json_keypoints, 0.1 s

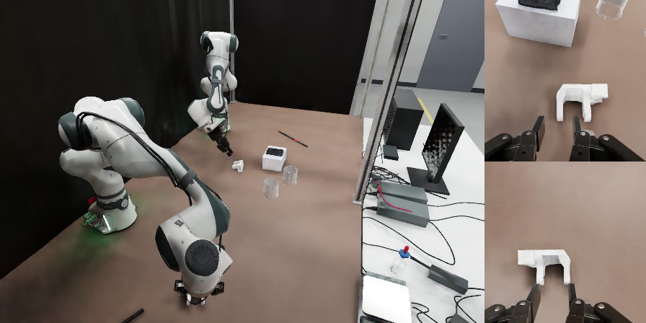R 535 -752 94, -28 29 -92, 90 41 -14, 35. L 264 100 79, 61 7 -79, 23 -97 9, 36. Camera 838 -1166 854, -31 80 -52, 93 37 0
{"right": {"points": [567.8, -786.6, 203.7, 509.7, -763.3, 97.7, 559.6, -740.6, 89.8]}, "left": {"points": [190.7, 91.6, 174.4, 269.9, 72.8, 81.9, 257.1, 127.0, 76.9]}}

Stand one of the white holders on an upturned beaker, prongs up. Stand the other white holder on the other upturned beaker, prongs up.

{"right": {"points": [577.5, -786.1, 199.1, 521.3, -759.0, 92.9, 571.9, -735.8, 86.8]}, "left": {"points": [190.5, 93.3, 176.1, 269.9, 74.4, 83.8, 257.2, 128.3, 78.6]}}
